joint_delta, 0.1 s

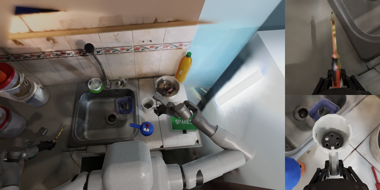R joints 55 74 -55 -126 84 59 0, 392 -149 304, 40 46 -79, 75 -66 -1, 20. L joints -72 119 92 -98 -49 26 -52, 241 566 216, 38 -18 -91, -43 -90 0, 20. Camera 42 -45 1238, 45 -2 -89, -8 -100 -2

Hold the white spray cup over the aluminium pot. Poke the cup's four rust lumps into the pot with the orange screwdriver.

R500501502498500497499480 L500500500500500500500480
